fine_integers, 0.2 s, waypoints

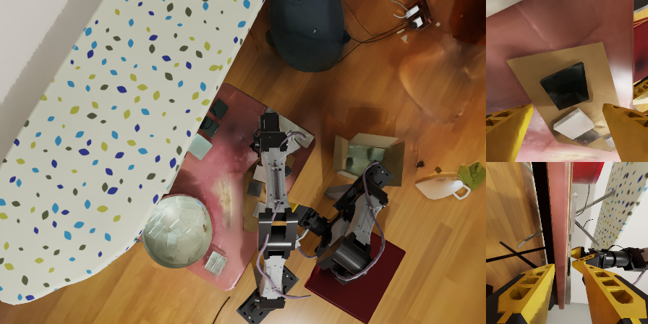R 143 -25 5, 99 14 -3, 2 5 100, 38. L 287 -86 19, -14 2 -99, -97 19 15, 93. Camera 272 81 1304, 6 -8 -99, -72 -69 1
14334,-2538,459,11232,13574,12648,3783,28743,-8604,1923,19384,-23414,-1671,9329

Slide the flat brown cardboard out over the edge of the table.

14352,-2532,432,11191,13692,12728,3742,27338,-8525,1621,19286,-23260,-2138,9332
